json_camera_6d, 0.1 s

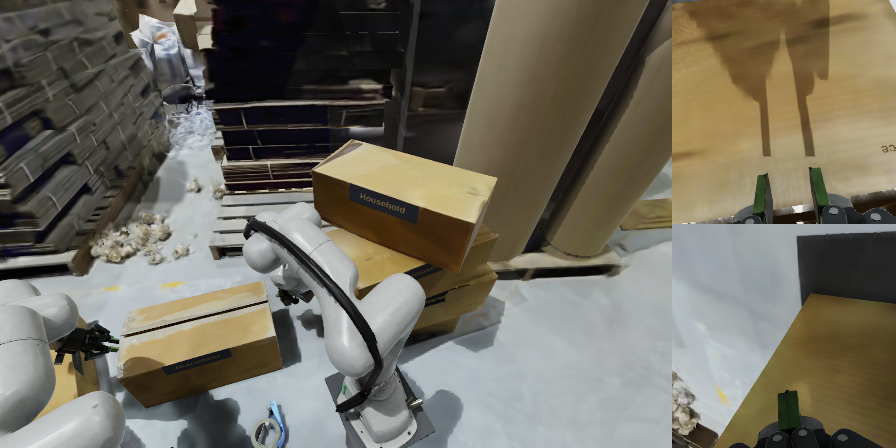R -253 315 1455, -51 40 77, 24 92 -32, 1. L -822 454 1226, 62 42 66, -31 -65 70, 30. Camera 1403, -1 -76 -65
{"right": {"position": [-0.253, 0.315, 1.455], "rotation": [0.829, -0.024, 0.559, 0.241, 0.917, -0.319], "gripper": 0.001}, "left": {"position": [-0.822, 0.454, 1.226], "rotation": [-0.720, 0.636, 0.278, -0.306, -0.650, 0.696], "gripper": 0.030}}

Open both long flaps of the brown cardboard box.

{"right": {"position": [-0.253, 0.315, 1.455], "rotation": [0.829, -0.025, 0.558, 0.242, 0.916, -0.319], "gripper": 0.000}, "left": {"position": [-0.812, 0.446, 1.223], "rotation": [-0.720, 0.636, 0.277, -0.309, -0.652, 0.692], "gripper": 0.030}}
